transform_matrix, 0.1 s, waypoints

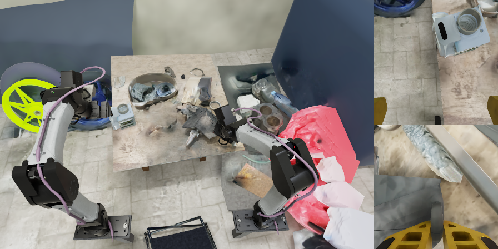R 376 -196 81, 52 -3 -85, -50 -82 -29, 8. L 384 344 234, 45 4 -89, 8 -100 0, 91. Camera -130 0 903, 56 -3 -83, -4 -100 1
right matrix: 0.687 -0.504 0.524 0.376 -0.578 -0.815 -0.025 -0.196 0.440 -0.286 -0.851 0.081; gripper: 0.008
left matrix: 0.891 0.083 0.447 0.384 0.074 -0.997 0.036 0.344 0.449 0.001 -0.894 0.234; gripper: 0.091

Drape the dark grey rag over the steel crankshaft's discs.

right matrix: 0.706 -0.463 0.536 0.386 -0.550 -0.835 0.003 -0.196 0.446 -0.297 -0.844 0.085; gripper: 0.000
left matrix: 0.889 0.086 0.449 0.385 0.077 -0.996 0.039 0.343 0.451 0.000 -0.893 0.234
